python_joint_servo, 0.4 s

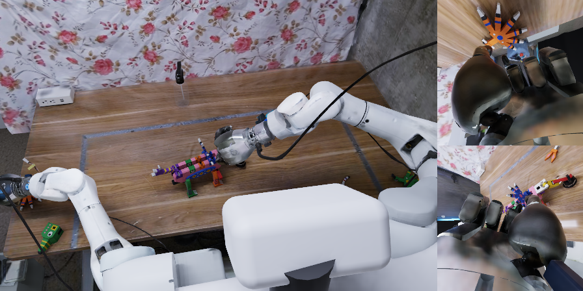R joints 4 -56 -58 -129 -80 57 5, 460 0 229, 66 6 -75, 27 -95 16, 16, tips 3 -158 236, 4 -180 236, 9 -149 145, 31 -152 139, 49 -153 126. L joints 39 12 -21 -80 68 55 -15, 535 672 63, 48 10 -87, -21 98 -1, 27, tips -33 153 226, -31 189 223, -17 158 128, 3 162 122, 21 171 111. Camera -174 120 1060, 61 -9 -78, -15 -99 0
right.servo_j([0.078, -0.983, -1.008, -2.243, -1.388, 0.996, 0.087])
right.gripper.move(0.016)
right.move_thumb(0.003, -0.158, 0.236)
right.move_index(0.004, -0.180, 0.236)
right.move_middle(0.009, -0.149, 0.145)
right.move_ring(0.031, -0.152, 0.139)
right.move_little(0.049, -0.153, 0.126)
left.servo_j([0.678, 0.207, -0.364, -1.393, 1.190, 0.957, -0.254])
left.gripper.move(0.027)
left.move_thumb(-0.033, 0.153, 0.226)
left.move_index(-0.031, 0.189, 0.223)
left.move_middle(-0.017, 0.158, 0.128)
left.move_ring(0.003, 0.162, 0.122)
left.move_little(0.021, 0.171, 0.111)

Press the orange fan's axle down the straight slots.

right.gripper.move(0.018)
right.move_thumb(0.003, -0.159, 0.236)
right.move_index(0.005, -0.180, 0.236)
left.servo_j([0.689, 0.211, -0.369, -1.392, 1.180, 0.937, -0.255])
left.gripper.move(0.030)
